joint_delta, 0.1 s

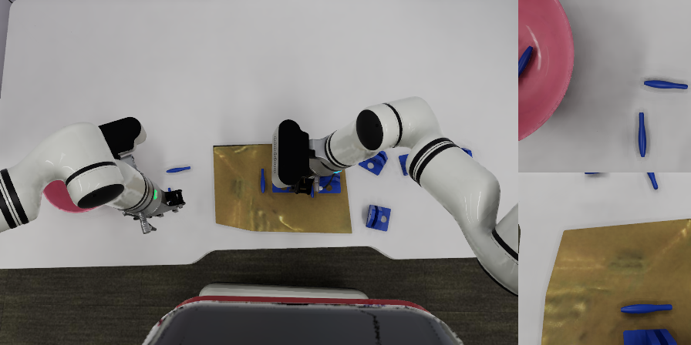R joints 51 122 -116 -29 63 51 -72, 314 -11 28, 0 36 -93, 100 0 0, 28. L joints -38 -88 147 88 -52 -66 -79, 240 217 80, 0 0 -100, 32 -95 -1, 23. Camera 143 7 861, 21 5 -98, 1 -100 -5

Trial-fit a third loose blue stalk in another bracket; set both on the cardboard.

R498496497491499503507499 L500500500500500500500501
